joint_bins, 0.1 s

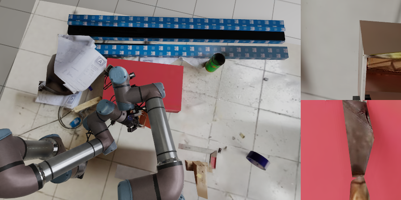R joints 117 -63 80 -120 -90 -11, 586 127 210, 21 11 -97, -62 78 -5, 24. L joints 45 -84 130 -157 -118 33, 353 -21 133, -11 -55 -82, 98 7 -18, 5. Camera 325 -96 1211, 18 4 -98, 26 -97 0

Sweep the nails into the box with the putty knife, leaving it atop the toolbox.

128 125 133 126 127 131 0 128 128 128 128 128 128 0
